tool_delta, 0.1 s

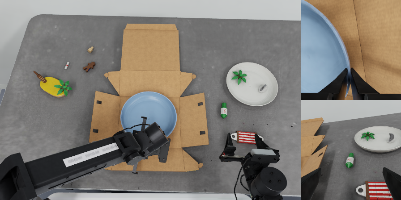R 294 742 239, -3 26 97, 99 14 -1, 88. L -25 791 238, 8 91 40, -20 40 -89, 4. Camera 848, 0 89 45, 100 0 0

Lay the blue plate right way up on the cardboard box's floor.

R500500500 L500497505502500500496
